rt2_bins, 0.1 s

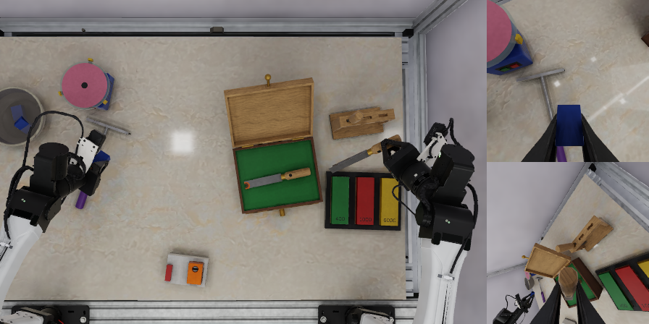R 435 -415 244, 62 28 -74, -48 -61 -64, 20. L 409 248 106, 40 -34 -85, -53 -84 9, 28. Camera 355 -94 1230, 5 -1 -100, 0 -100 1

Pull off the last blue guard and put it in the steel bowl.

0 131 122 133 121 117 133 255 133 138 130 130 129 136 255
